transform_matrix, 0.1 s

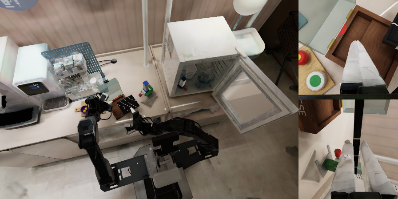R 356 98 155, 90 26 -35, 34 9 94, 9. L 470 229 128, 57 -51 -64, -67 -74 0, 0. Camera -51 93 1136, 41 -12 -90, -28 -96 0
right matrix: -0.273 0.335 0.902 0.356 0.962 0.094 0.256 0.098 0.001 0.938 -0.348 0.155; gripper: 0.009
left matrix: 0.475 -0.671 0.570 0.470 -0.432 -0.742 -0.513 0.229 0.767 -0.002 -0.642 0.128; gripper: 0.000

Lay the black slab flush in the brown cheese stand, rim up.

right matrix: -0.285 0.334 0.898 0.373 0.958 0.108 0.264 0.148 -0.009 0.936 -0.351 0.121; gripper: 0.000
left matrix: 0.476 -0.671 0.569 0.470 -0.432 -0.742 -0.513 0.229 0.766 -0.002 -0.643 0.127
